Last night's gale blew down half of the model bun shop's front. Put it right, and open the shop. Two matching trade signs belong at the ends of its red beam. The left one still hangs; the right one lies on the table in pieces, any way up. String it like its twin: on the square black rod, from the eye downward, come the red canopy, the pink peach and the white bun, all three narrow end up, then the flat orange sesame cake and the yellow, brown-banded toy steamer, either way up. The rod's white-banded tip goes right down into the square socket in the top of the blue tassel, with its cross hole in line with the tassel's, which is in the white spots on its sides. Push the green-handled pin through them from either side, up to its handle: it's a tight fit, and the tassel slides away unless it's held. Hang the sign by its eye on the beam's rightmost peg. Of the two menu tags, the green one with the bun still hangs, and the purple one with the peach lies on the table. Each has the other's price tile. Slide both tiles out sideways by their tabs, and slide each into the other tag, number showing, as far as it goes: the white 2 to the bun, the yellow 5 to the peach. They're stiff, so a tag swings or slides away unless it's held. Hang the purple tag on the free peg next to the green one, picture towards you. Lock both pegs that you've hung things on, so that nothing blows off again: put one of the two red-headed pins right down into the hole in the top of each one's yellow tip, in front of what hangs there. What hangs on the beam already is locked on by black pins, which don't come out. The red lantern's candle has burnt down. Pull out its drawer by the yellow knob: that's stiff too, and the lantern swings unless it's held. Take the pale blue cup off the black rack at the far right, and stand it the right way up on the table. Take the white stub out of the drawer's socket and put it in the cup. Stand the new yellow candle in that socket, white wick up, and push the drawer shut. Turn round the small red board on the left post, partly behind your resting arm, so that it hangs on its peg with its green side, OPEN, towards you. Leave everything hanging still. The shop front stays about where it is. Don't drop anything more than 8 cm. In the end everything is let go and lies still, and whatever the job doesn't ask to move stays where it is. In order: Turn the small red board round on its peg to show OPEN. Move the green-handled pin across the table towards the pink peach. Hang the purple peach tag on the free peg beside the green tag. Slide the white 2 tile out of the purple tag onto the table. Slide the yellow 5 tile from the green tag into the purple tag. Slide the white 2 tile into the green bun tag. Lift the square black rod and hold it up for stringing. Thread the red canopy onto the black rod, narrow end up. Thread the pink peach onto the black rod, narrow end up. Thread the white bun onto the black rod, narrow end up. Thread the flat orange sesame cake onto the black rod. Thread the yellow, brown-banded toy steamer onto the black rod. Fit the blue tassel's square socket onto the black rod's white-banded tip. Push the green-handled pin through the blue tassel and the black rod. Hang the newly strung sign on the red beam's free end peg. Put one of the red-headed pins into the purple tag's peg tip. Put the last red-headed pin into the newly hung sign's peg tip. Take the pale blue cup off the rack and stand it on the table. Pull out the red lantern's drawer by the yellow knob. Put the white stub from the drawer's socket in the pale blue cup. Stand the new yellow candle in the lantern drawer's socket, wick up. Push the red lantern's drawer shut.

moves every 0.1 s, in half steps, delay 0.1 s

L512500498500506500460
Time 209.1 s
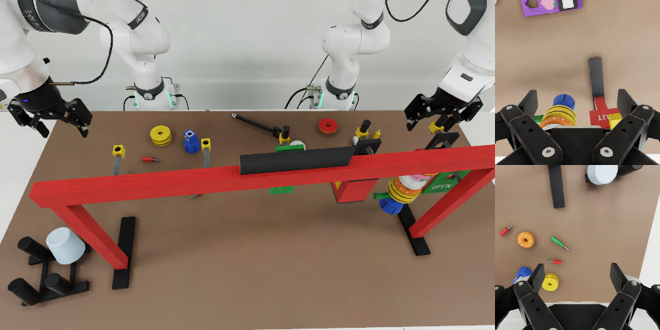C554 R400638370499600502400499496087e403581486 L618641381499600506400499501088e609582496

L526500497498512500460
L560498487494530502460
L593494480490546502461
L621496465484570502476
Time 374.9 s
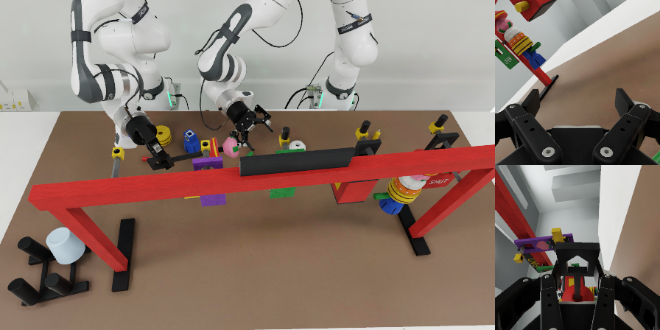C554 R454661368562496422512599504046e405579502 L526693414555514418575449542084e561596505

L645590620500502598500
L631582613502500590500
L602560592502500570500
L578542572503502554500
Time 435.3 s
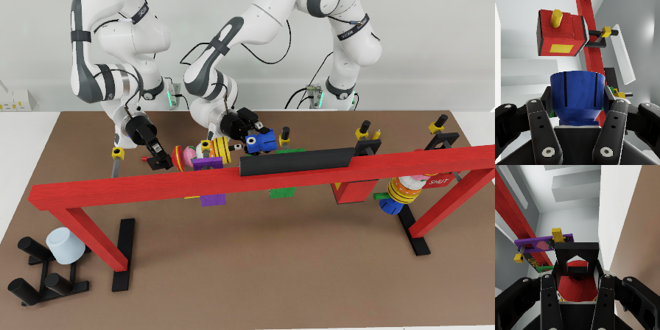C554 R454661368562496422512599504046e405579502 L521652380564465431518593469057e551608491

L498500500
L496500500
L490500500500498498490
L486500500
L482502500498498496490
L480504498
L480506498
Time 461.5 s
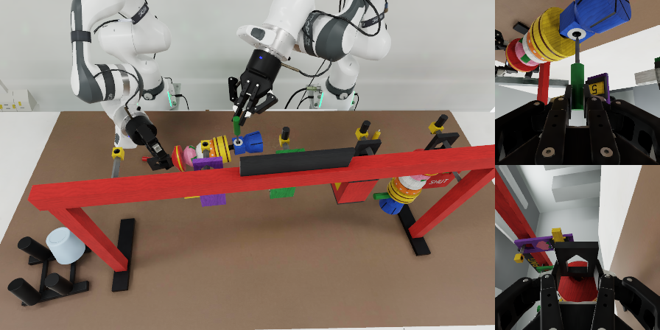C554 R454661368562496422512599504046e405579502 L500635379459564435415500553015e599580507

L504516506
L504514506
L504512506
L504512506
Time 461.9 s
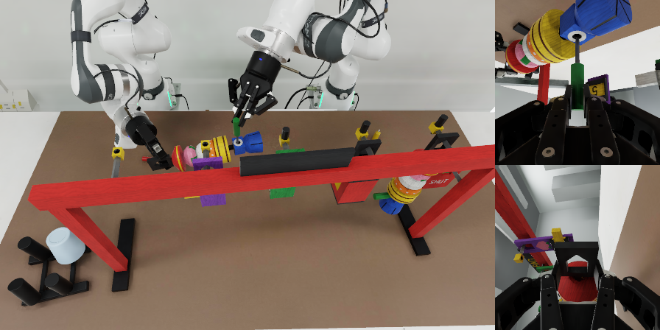C554 R454661368562496422512599504046e405579502 L500635379459563435415500553015e599580507

L504512506
L504512506
L504512506
L504508504
hold
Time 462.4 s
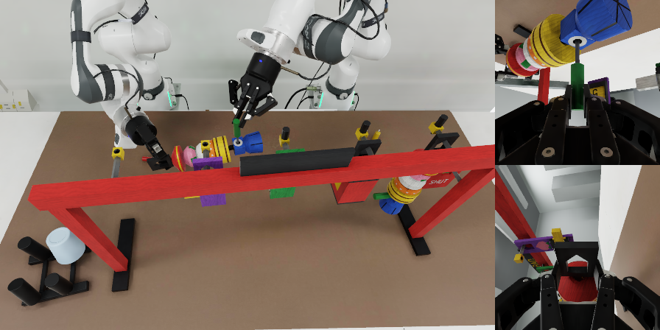C554 R454661368562496422512599504046e405579502 L500637379459564435416500554015e599580507

L502496500
L502494500
L502494500
L502494500
L502494500
L502494500
L502494502
L502494502
L502496502
L502496502
hold
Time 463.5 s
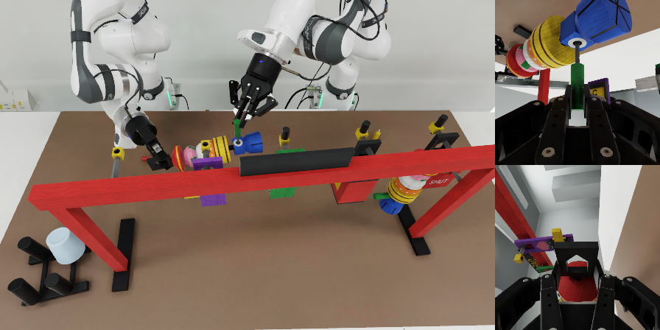C554 R454661368562496422512599504046e405579502 L500637379459564435416500554015e599580507

hold
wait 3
L500502500504500496490
L500502500508500494490
L500496500514500488490
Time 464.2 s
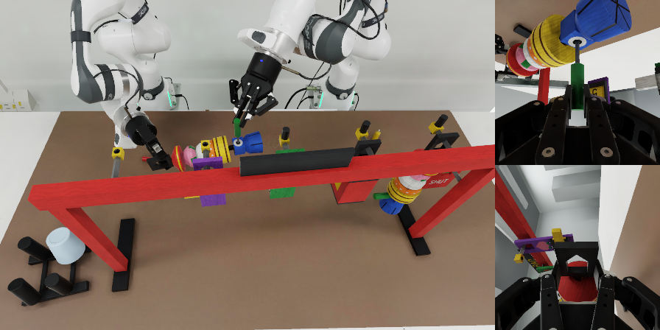C554 R454661368562496422512599504046e405579502 L500637379459564435415500553015e599580508

L500490502520502484490
L498486502522502483490
R492500498 L496484502524504481490
R492500498 L494488500520504484490
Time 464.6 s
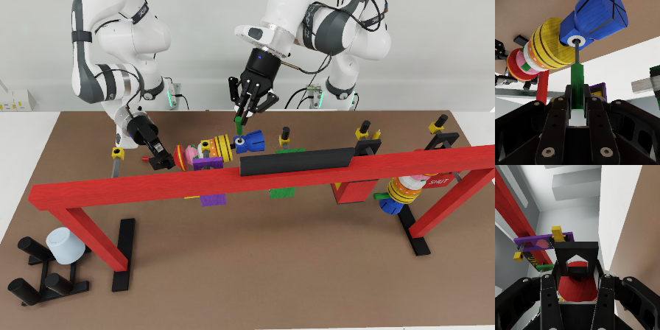C554 R455661369563495422512599504046e405579502 L501635380464572440415501552015e599580508

R492500498 L490494496518504486490
L484502492512504492490
L480510490508504496490
R504500502 L478514487506506500490
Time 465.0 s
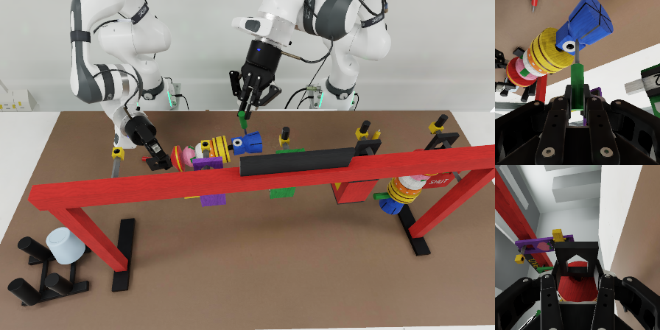C554 R453661368562495421512599504046e405579502 L503632381470578445414503552015e599580507

R506500502 L478516487506506500490
R506500502 L478514489504506500490
R506500502 L482510490
R506500502 L486506492
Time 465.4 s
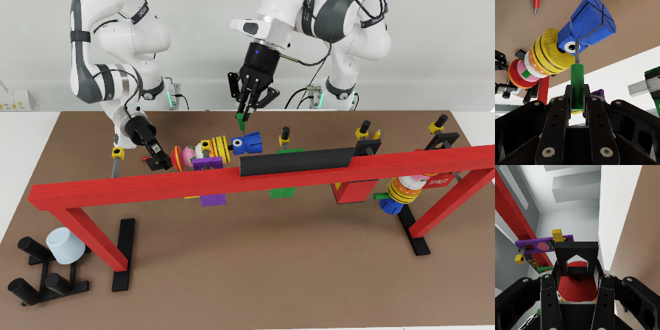C554 R453661368562495421512599504046e405579502 L502633381469579447415503553015e598581506

R506500502 L492502496
R506500502
R504500502 L504496502
L506496504
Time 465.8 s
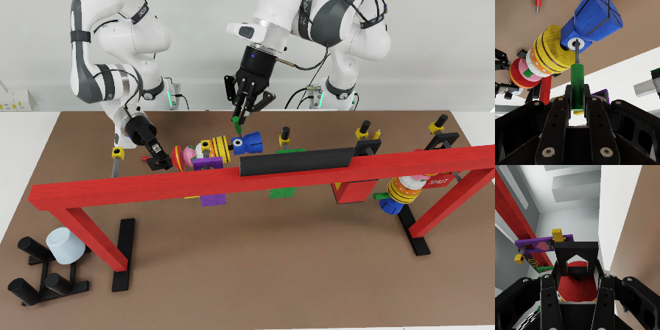C554 R454661368562496422512599504046e405579502 L500634379469579448416502554015e597581504

L506498504
L506500504
L504500506
L504500506
L504500506
L504500506
L502500502498500502490
L500500500494500504490
L500500500490500508490
L500500500486500512490
L504502502482500514490
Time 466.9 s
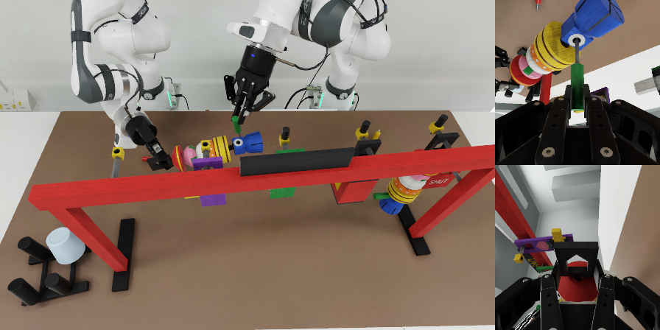C554 R454661368562496422512599504047e405579502 L499634379467578447416502554015e597581504

L508502504480498514490
L510502506482498514490
L512500508484496512490
L514498506488496508490
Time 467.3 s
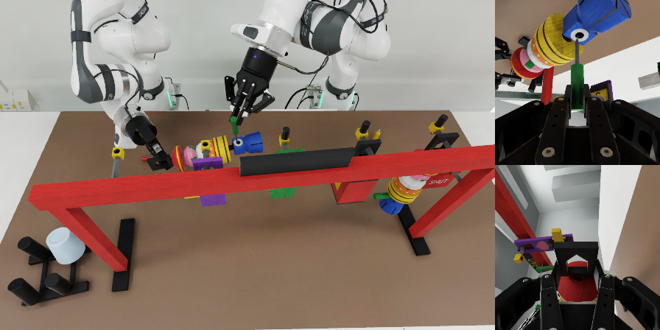C554 R454661368562496422512599504047e405579502 L498634379461571441417500556015e598581505

L512498504492496504490
L512496502494496502490
L510496500494496502490
L510498500494496502490
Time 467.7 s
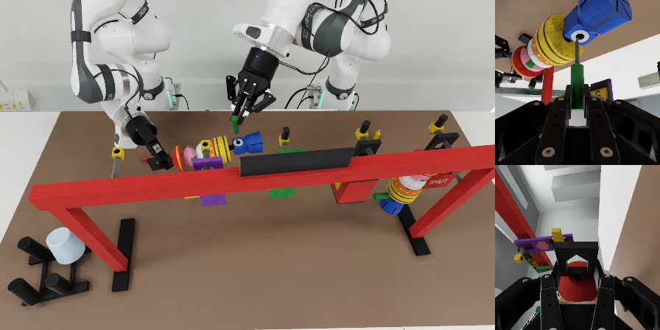C554 R454661368562496422512599504047e405579502 L499634379461570440417501555015e599581507

L508498500
L504500502
hold
hold
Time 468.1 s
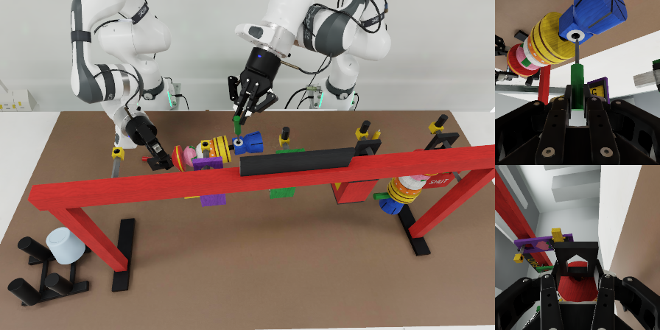C554 R454661368562496422512599504047e405579502 L500634379461568438416501554015e599580507

hold
hold
hold
hold
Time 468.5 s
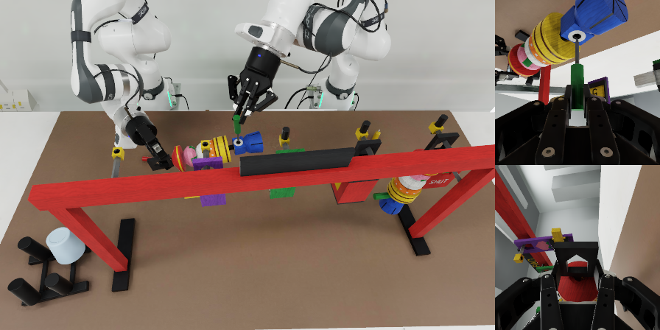C554 R454661368562496422512599504047e405579502 L500634379461568438416501554015e600580508

hold
L500502498
L500502500
L500506500498500502490
L500510500
L500514500
L500514500
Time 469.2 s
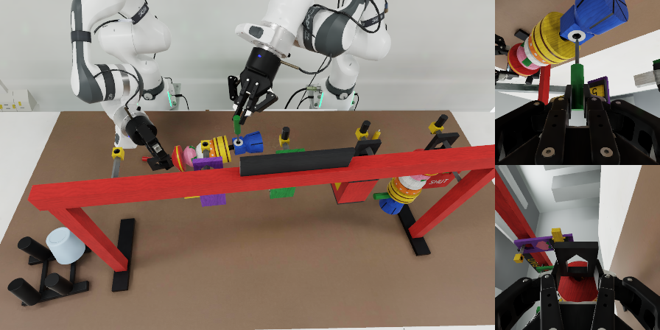C554 R454661368562496422512599504047e405579502 L500635379461567437416501554015e600580508

L500514500
L500512500
L500512500
L498510498
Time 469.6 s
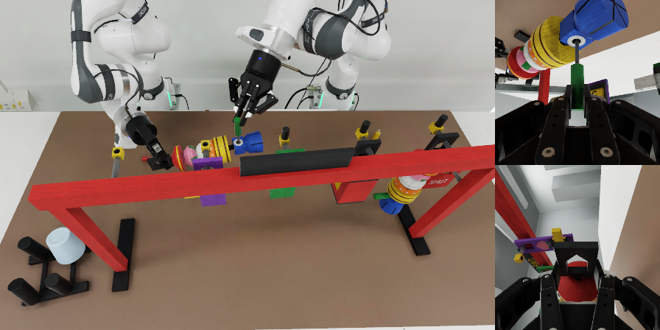C554 R454661368562496422512599504047e405579502 L500636380461567437416501554015e600580508

L498508498
L498506498
L498504498
L498504498
L498504498
L498504498
L498504498
L498502498
L498502498
L498502498
L498502498
L498502496
L498502496
L498504498
L500508500
L500514500
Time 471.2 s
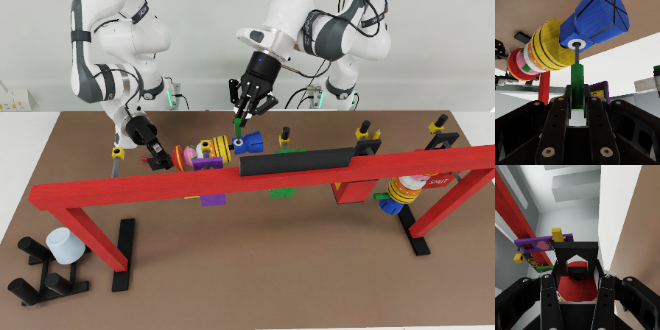C554 R454661368562496422512599504047e405579502 L500637380461567437416501554015e600580507

L500522500
L500526502
L502530502502500500490
L502530500
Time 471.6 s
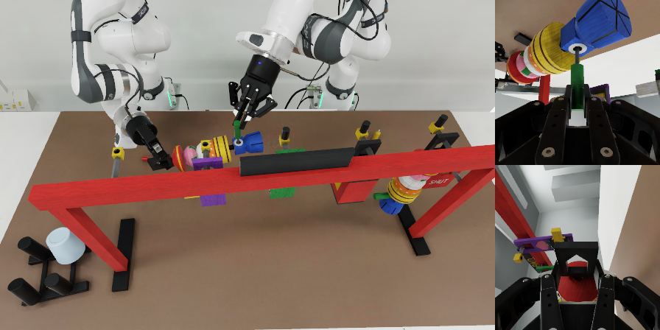C554 R454661368562496422512599504047e405579502 L500639380460567437416501554015e599580507

L504532502
L502530500504500500490
R500496500 L504534502
R502494500 L504534502
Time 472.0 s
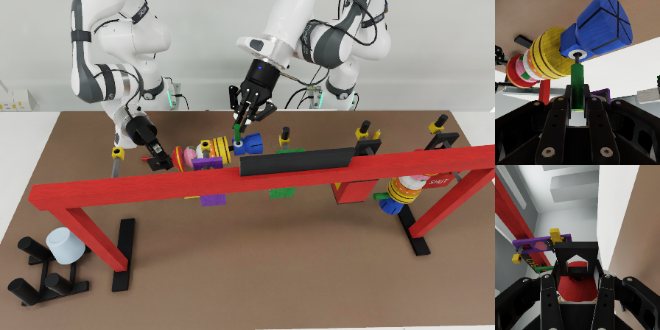C554 R454662368562497421511599505047e405579502 L500642380460567437416500554015e599581506

R502492500 L504536502
R502492500 L504532502
R502492500 L504528502
R502492500 L504526502
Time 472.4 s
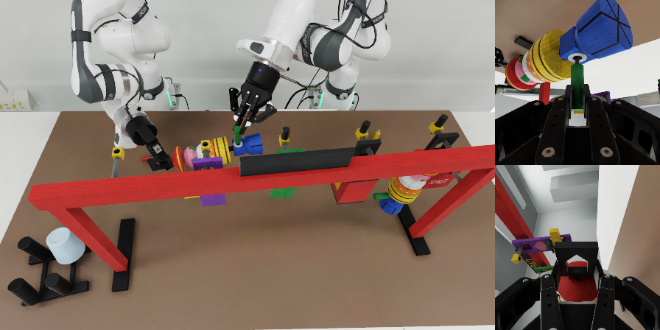C554 R454662369562497421511599505047e405579502 L500644380460567437416500554015e599581506

R502492500 L504524504
R502492500 L504524504
L502514502
L502508502
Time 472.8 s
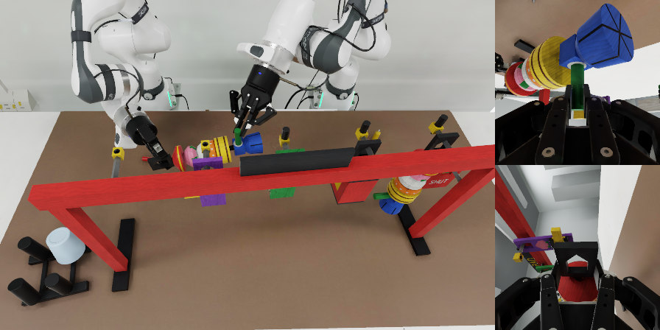C554 R454661369562496422511599504047e405579502 L500646380460568438416500554015e598581505

L502506500
L502504500
L500504500
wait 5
L502502502502500498518
L502502502502500498518
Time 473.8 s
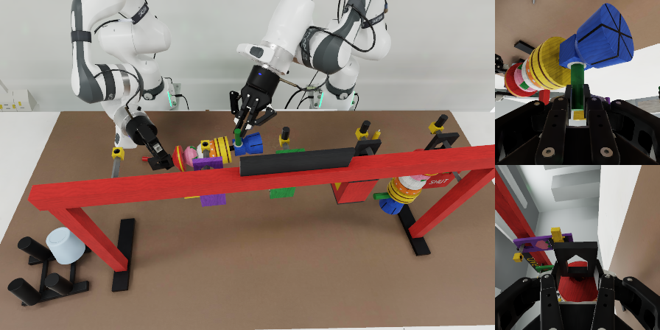C554 R454661369562496422511599504047e405579502 L500647380460568438416500554015e598581505

L502502502502500498518
R498504500 L498492500500500500509
R496514498 L498474502496500504500
R494514498 L502466506496500504500
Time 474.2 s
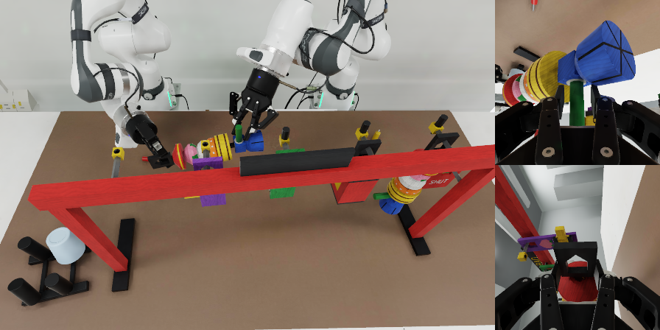C554 R455659369563494422514599503047e405578502 L501649380461570440416500554033e598581505

R494514498 L511450522496500504500
R494514498 L523434539496500504500
R496514500 L537416557494502502500
R500512500 L548408573494502500500
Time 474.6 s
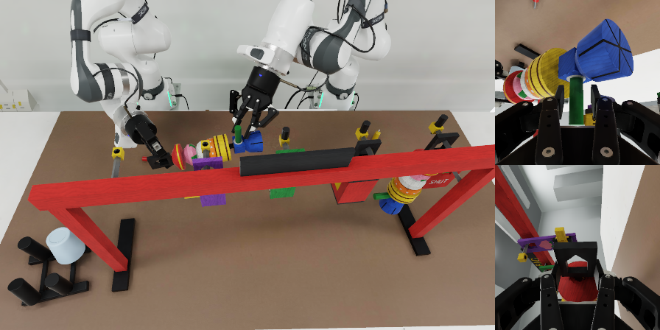C554 R454660368562495422513599504047e405578502 L502646382461569439415498553033e600580508

R502506498500494510490 L548416573494504500500
R502502498500490518490 L546428567494504500500
R500486494499476534490 L531456549500496508508
R496472490499464548490 L517478532506488514508
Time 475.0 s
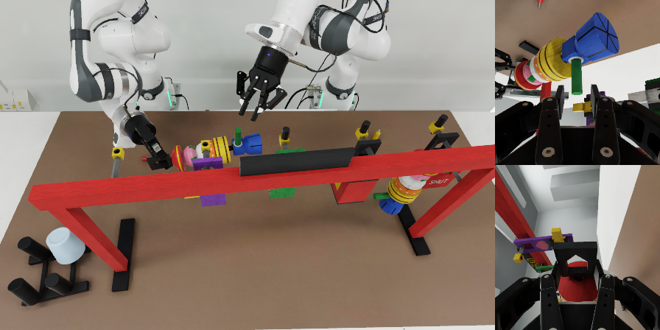C554 R454661368564498423508600505047e405578503 L506638388461569439415498553033e604580515

R488450486496452564490 L502502520521470533507
R482436480492446574490 L490514512533454549500
R479424475482446582490 L480528508544436565500
R479420469472448585490 L470538499552422577500
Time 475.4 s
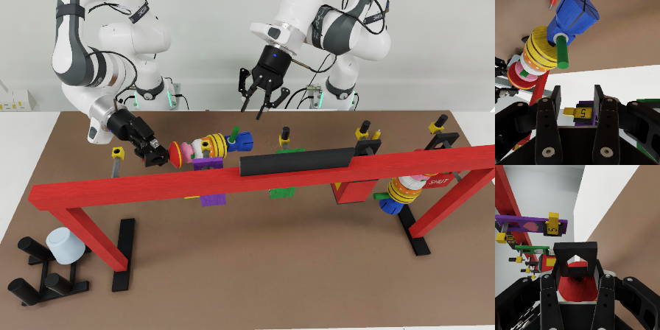C554 R452654368578520440475597500047e404578506 L507641391460571442409478537041e605580517

R477416465460456587490 L464544491556414583500
R477416461450464589490 L462548485560410585500
R477416461442482587490 L462548481562408586500
R479416461436494584490 L462546481564406586500
